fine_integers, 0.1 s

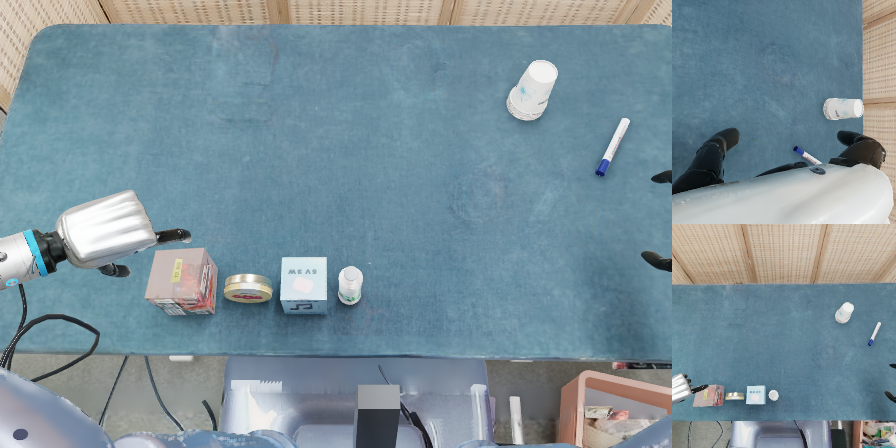R 323 -374 238, 51 40 -76, 82 3 57, 91, tips -2 79 136, -9 155 141, -21 78 98, -34 85 78, -49 82 68. L 283 303 168, 8 -20 -98, 43 -88 21, 88, tips -11 74 138, -1 150 142, 12 81 93, 28 85 80, 45 83 72. Camera 24 35 876, 40 1 -91, 3 -100 0
32279,-37352,23836,18332,21451,10270,9114,-172,7898,13578,-894,15459,14105,-2086,7758,9837,-3380,8484,7803,-4947,8189,6845,28276,30283,16822,28537,6661,488,8830,-1109,7403,13802,-107,14992,14155,1221,8058,9313,2787,8540,7988,4460,8300,7151

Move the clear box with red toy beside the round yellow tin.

32286,-37337,23824,18327,21450,10275,9582,-172,7904,13573,-903,15385,14123,-2086,7757,9837,-3380,8484,7803,-4947,8189,6845,28839,31506,17896,27161,8659,834,9561,-1109,7487,13749,-106,14985,14157,1221,8058,9312,2787,8540,7987,4460,8300,7149
